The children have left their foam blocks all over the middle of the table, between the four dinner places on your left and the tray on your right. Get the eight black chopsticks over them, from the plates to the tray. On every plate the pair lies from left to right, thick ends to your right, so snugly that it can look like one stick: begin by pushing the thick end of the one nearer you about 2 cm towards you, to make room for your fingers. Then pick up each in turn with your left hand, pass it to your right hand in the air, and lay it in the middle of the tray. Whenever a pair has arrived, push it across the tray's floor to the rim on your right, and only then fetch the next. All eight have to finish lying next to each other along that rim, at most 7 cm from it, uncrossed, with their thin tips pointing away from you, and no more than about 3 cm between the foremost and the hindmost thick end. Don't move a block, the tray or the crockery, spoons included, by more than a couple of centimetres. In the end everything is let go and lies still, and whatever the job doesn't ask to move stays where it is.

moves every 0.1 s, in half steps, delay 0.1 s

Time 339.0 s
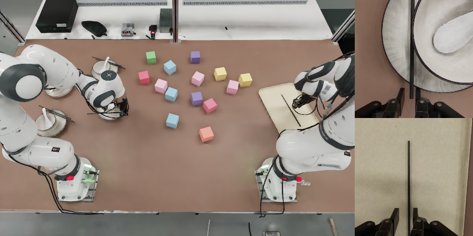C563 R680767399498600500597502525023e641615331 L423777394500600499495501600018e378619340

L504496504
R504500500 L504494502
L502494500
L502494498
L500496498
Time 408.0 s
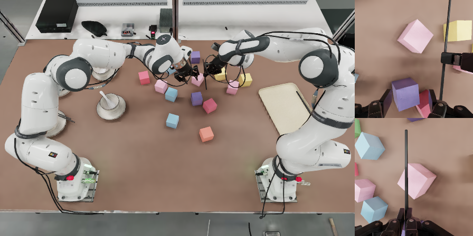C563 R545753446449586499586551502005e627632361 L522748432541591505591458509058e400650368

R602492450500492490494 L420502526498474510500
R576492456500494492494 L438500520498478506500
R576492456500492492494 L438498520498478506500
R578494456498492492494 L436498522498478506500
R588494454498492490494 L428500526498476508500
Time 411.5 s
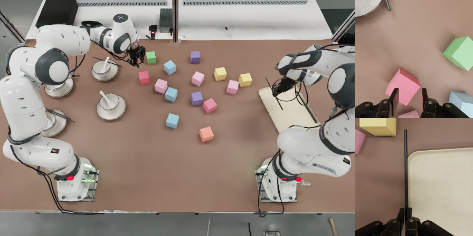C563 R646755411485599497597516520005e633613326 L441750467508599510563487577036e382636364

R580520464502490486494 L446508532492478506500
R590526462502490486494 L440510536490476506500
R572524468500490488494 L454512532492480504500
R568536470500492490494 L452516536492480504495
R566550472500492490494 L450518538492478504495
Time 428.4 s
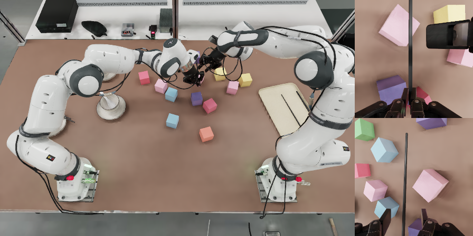C563 R538744451446584497584554504049e622632361 L533752428545589499589455502005e409657368

R482538526500508502500 L514508516
R486536524500508500500 L514508514
R486538524500508500500 L514508512
R488540524500508500500 L512508508
R490540526500508500500 L508504504
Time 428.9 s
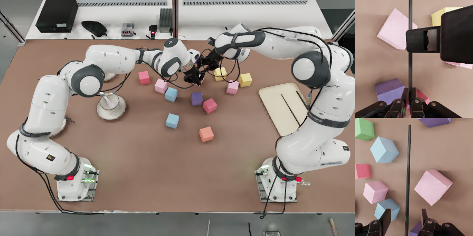C563 R535747451446584497584554503049e621634363 L534753430545589500589455500005e409659368

R494536526500508500500 L504500500
R496532526500508500500
R498528526500508500500 L498494498
R500526524500508498500 L498496498
R500526524500508498500 L496498498
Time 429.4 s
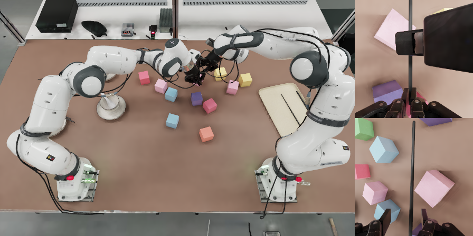C563 R534749451445584497584555503049e621635364 L536753431546589500589454501005e410661369

R500524520500506498500 L496498498
R502520516 L494498498
R502512510 L494498498
R502504504 L494498498
L494498498
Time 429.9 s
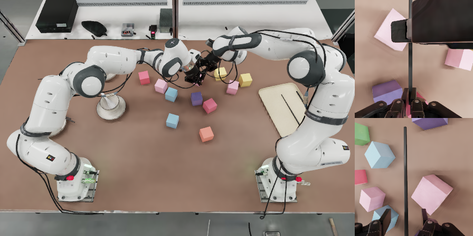C563 R534753454445584499584555500049e621638367 L536753431546589500589454501005e410660369

R502494498 L494498498
R502494496 L494498498
R504496496 L494498498
R504496494 L494498498
R504496494 L494500498
R504496494 L494502498
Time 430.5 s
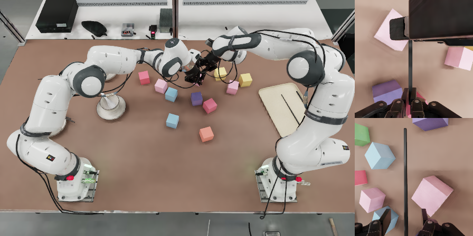C563 R534753455445584499584555500049e621638367 L536753430545589500589455501005e410660369

R504496494 L496502500
R504496494 L496502502
R504496494
R504496494
R504498494
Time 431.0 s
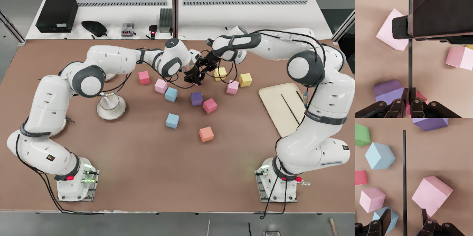C563 R534752455445584499584555500049e621638367 L535753430545589501589455501005e410660368

R504500494
R504500494
R504502496
hold
hold
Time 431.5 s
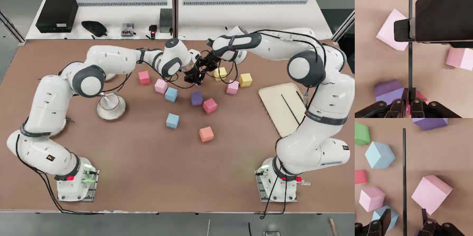C563 R534752454446584499584554500049e621637366 L535753430545589501589455501005e410660368

hold
R500498500500500502460
R498498500500500502460
R498498500500500502460
R498498500500500502466
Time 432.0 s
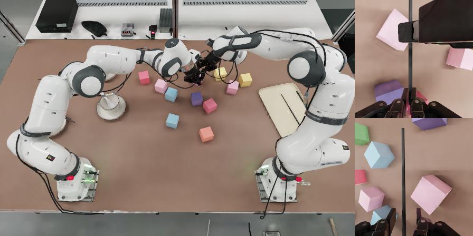C563 R534752454446584499584554500026e621637366 L535753430545589501589455501005e410660368

R498498500500500502481
R500500502500500500491
R502500502500500500494
R502500502500500500494
R502500502500500500494
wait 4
L500500500500500500540
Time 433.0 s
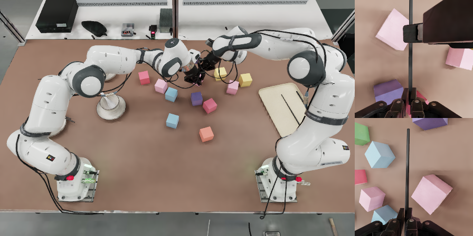C563 R534752454446584499584554500006e621637366 L535753430545589501589455501005e409660368

L500498500500500500540
L490482500500500500540
L480466498500500500540
R506500492 L452464488500496502528
R514500486500496498494 L428468476498492504516
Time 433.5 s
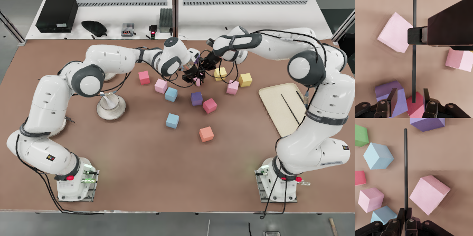C563 R535752455446584500584554500005e621637366 L534751432545589502589455501048e408658368

R524500484 L416474464498488506500
R542500476502494492494 L406484456496486506500
R558498468502494490494 L402490452496484508500
R570498462502494486494 L398496452496482508500
R560496466502494488494 L420496460498486506500
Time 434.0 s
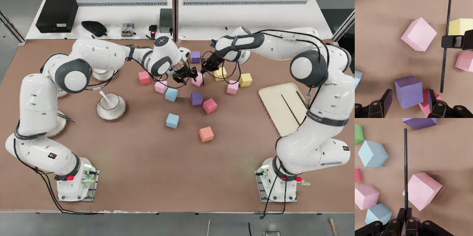C563 R541753453448586499586552500005e622635364 L519748429541591504590458509058e400646365

R566498464502492488494 L420496462498486506500
R572500462502492486494 L418496462498486506500
R582502458502490484494 L410496462498484506500
R568502466504492486494 L428494468500486506500
R570500464504490486494 L424490468500486506495
